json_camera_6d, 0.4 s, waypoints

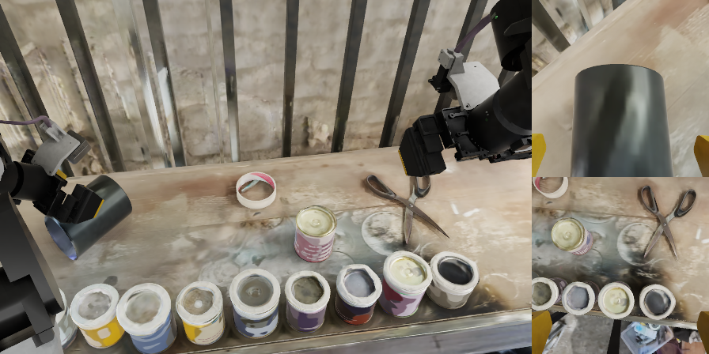R 238 -26 561, -13 32 94, 97 -16 19, 94. L -336 22 769, 36 14 92, 81 44 -38, 94. Camera 679, 0 -71 -70
{"right": {"position": [0.238, -0.026, 0.561], "rotation": [-0.215, -0.934, 0.286, 0.968, -0.164, 0.192], "gripper": 0.094}, "left": {"position": [-0.336, 0.022, 0.769], "rotation": [0.462, -0.886, -0.042, 0.811, 0.442, -0.383], "gripper": 0.094}}

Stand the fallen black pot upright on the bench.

{"right": {"position": [0.238, -0.026, 0.561], "rotation": [-0.215, -0.934, 0.286, 0.968, -0.164, 0.192], "gripper": 0.094}, "left": {"position": [-0.339, 0.037, 0.785], "rotation": [0.466, -0.884, -0.043, 0.806, 0.445, -0.390], "gripper": 0.094}}
